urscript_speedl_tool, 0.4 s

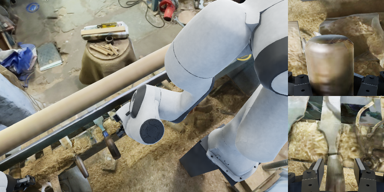R -77 810 264, -29 89 36, 77 -1 64, 40. L -438 770 12, 0 100 0, -90 0 -44, 0. Camera 865, 0 90 44, 100 1 0

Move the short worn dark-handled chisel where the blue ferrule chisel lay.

speedl(in_tool([-0.012, -0.005, 0.031, 0.00, -0.01, 0.00]), a=5) # right
rq_move(135) # right
speedl(in_tool([0.000, 0.000, 0.000, 0.00, 0.00, 0.00]), a=5) # left
rq_move(255) # left
